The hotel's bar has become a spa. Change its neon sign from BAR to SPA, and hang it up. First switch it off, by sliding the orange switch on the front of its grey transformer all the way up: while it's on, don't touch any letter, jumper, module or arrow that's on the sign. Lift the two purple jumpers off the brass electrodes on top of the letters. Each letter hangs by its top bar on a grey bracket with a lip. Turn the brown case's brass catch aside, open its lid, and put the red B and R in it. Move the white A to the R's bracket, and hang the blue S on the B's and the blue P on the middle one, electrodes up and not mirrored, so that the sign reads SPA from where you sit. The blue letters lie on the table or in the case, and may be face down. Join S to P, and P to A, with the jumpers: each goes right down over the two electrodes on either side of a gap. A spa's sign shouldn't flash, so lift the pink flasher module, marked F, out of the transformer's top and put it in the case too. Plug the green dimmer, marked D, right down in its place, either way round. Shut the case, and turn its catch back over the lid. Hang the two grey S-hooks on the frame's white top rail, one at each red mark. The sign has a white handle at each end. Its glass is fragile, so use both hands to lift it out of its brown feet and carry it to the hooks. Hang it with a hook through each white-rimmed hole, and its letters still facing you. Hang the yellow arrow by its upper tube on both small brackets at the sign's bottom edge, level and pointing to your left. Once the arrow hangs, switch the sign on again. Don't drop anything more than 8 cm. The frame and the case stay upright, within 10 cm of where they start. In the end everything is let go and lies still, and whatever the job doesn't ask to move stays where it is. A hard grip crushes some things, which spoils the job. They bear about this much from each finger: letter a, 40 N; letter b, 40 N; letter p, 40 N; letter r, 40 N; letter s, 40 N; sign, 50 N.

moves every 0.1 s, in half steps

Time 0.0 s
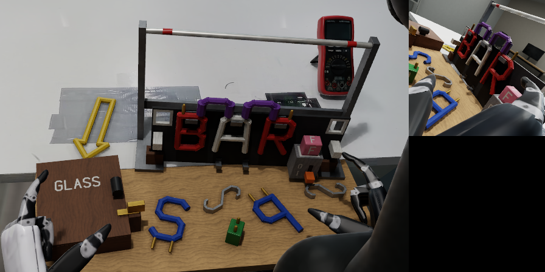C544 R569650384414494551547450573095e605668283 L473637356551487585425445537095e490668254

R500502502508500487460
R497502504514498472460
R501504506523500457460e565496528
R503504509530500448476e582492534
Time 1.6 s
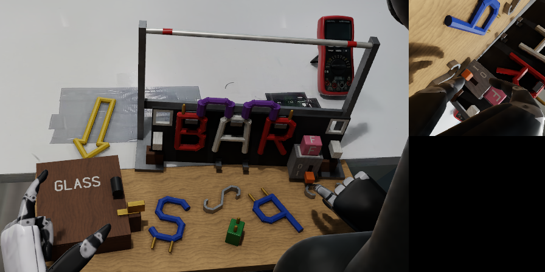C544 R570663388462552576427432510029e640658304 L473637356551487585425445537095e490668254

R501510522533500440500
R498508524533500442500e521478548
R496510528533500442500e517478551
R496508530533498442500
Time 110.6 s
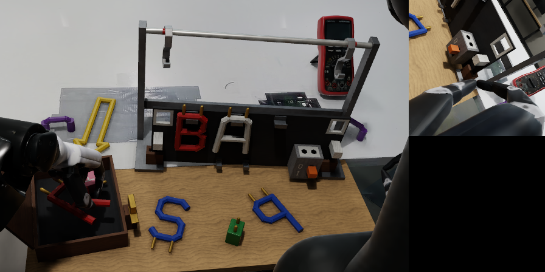C544 R594650394435535567532432566000e634662292 L476664377523594475519521596011e434634310

hold
hold
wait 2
L502520500
L504536501502500498492
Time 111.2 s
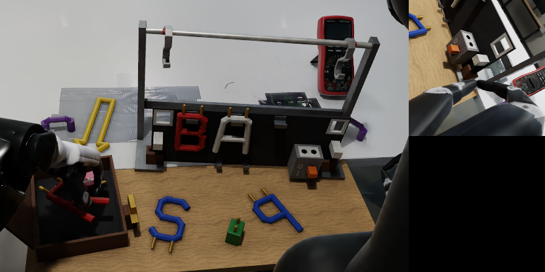C544 R594650394435535567532432566000e634662292 L475665378523595477517519597011e434634310

L504538499
L509538493499504496492e499506490
L509532497e499502494
L503528494
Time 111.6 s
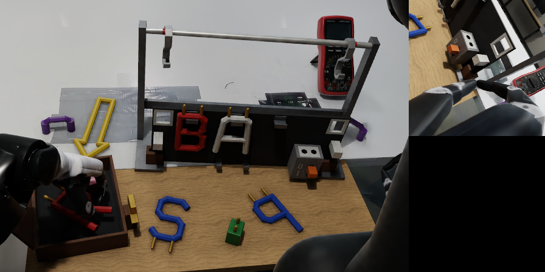C544 R594650394435535567532432566000e634662292 L476671378524594478519518597011e435635308

L501522496
L503520496
L505516497
L507516497
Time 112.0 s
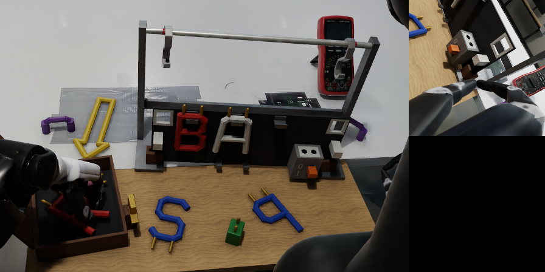C544 R594650394435535567532432566000e634662292 L475674378524595478518518597011e435636307

L509518497
L507520495
L509516495
L509508497
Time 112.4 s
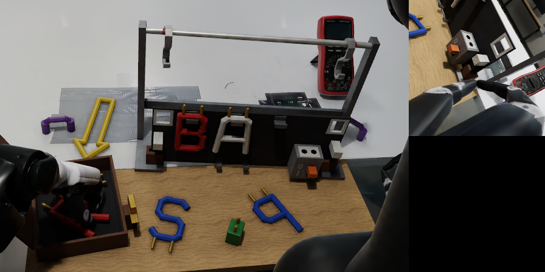C544 R594650394435535567532432566000e634662292 L475676378524594478518518597011e435637307

L508506499
L508504499
L509504497
L509504497
L504504499
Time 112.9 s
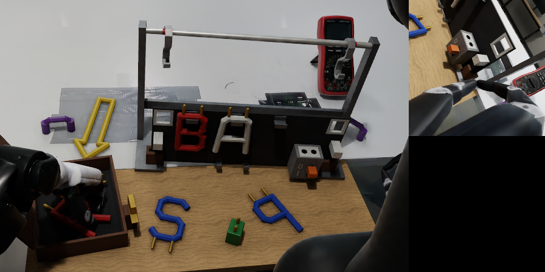C544 R594650394435535567532432566000e634662292 L476676378524594477519518596011e435637307

L502502498
hold
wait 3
R492498501506498485528 L500500500500500498521
R483496504514496472528 L500500500500500498521
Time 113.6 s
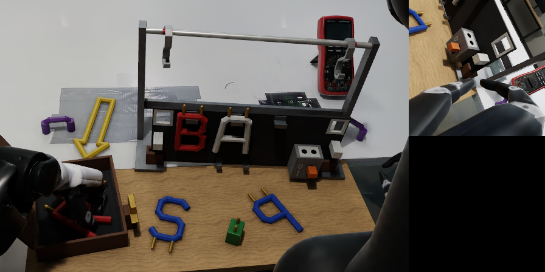C544 R594650394436536568530430565008e634662292 L476676377524594477519519596011e435637307

R465496505522494459519 L500500500500500500514
R455496505528494450505e493504523 L500500500500500500505
R439498505528492446500e482508526 L500488502
R432500506526492445500 L500476502
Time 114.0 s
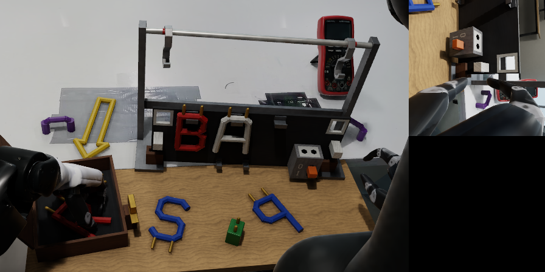C544 R587650394449545574499414552023e634662295 L476676377524594477519518596022e435638307

R420500504526490445500 L497454506
R416496506529490444500 L493436509
R412496509528492446500e461512543 L488452510
R411494511528492446500e457512546 L491478509
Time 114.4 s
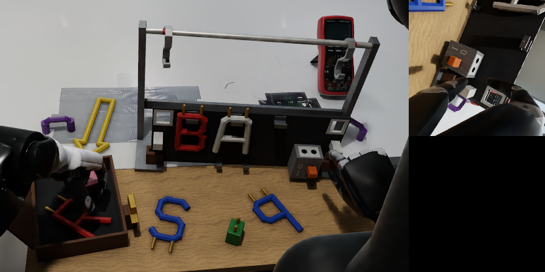C544 R569651395467548581455416531023e629663303 L477668379525594478520517597022e434634309

R409494513528490448500 L494494501e488482500
R409492515530490446500 L494498497e486482498
R412492519531490444500 L490496501
R414492522531490444500 L491494503
